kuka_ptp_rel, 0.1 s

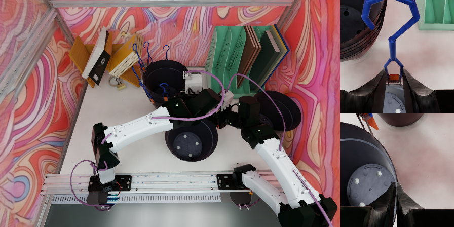R joints 14 51 43 -24 -28 -4, 250 -164 191, 62 63 -47, 63 -75 -18, 2. L joints -66 108 108 -43 -50 -46, 297 -86 266, 89 -12 -44, -6 -99 15, 23. Camera -111 15 849, 50 0 -86, -1 -100 -1

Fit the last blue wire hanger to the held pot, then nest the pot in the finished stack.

R: GRIP(0.0)
L: GRIP(0.0)
